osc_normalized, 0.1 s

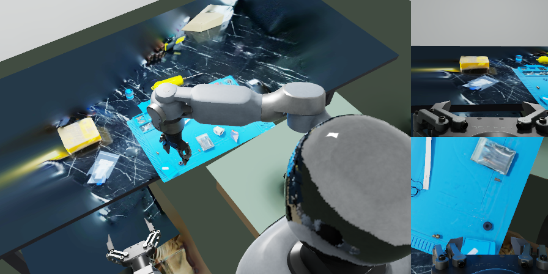R 567 -44 52, 1 -3 -100, -96 -29 -1, 71. L 418 207 113, 95 -14 -28, -14 -99 2, 103. Camera -57 269 1128, 48 -33 -81, -56 -83 0

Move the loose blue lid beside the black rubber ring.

[-0.001, 0.060, -0.043, 0.001, 0.002, -0.025, -0.47, 0.000, 0.000, 0.000, 0.000, 0.000, 0.000, -1.00]
